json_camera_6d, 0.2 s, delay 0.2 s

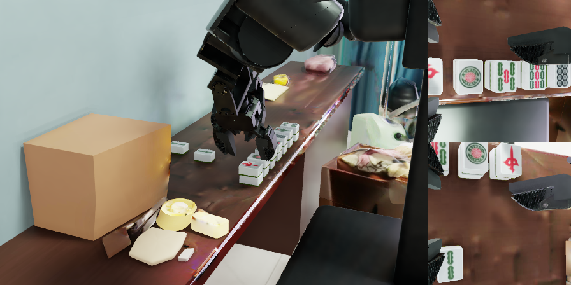R 50 -12 1225, -18 98 -12, -92 -13 37, 56. L 77 30 1116, 20 67 71, 92 13 -38, 61. Camera 478, 0 -94 -35
{"right": {"position": [0.050, -0.012, 1.225], "rotation": [-0.344, -0.173, -0.923, -0.922, -0.126, 0.367], "gripper": 0.056}, "left": {"position": [0.077, 0.030, 1.116], "rotation": [0.346, -0.732, 0.587, 0.916, 0.129, -0.379], "gripper": 0.061}}

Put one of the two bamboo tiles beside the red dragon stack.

{"right": {"position": [0.023, -0.026, 1.258], "rotation": [-0.343, -0.172, -0.923, -0.921, -0.131, 0.367], "gripper": 0.055}, "left": {"position": [0.037, 0.013, 1.161], "rotation": [0.338, -0.729, 0.595, 0.922, 0.130, -0.364], "gripper": 0.062}}
